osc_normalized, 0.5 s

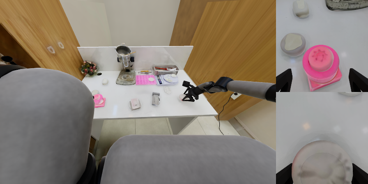R 496 -304 38, 22 42 -88, 89 -46 0, 64. L 400 372 144, 85 -17 -50, -20 -98 0, 66. Base. Camera 67 61 534, 70 0 -72, 0 -100 0

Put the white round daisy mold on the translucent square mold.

[-0.053, 0.212, 0.242, -0.018, 0.013, 0.030, 0.48, 0.000, 0.000, 0.000, 0.000, 0.000, 0.000, -0.51, 0.000, 0.000, 0.000]
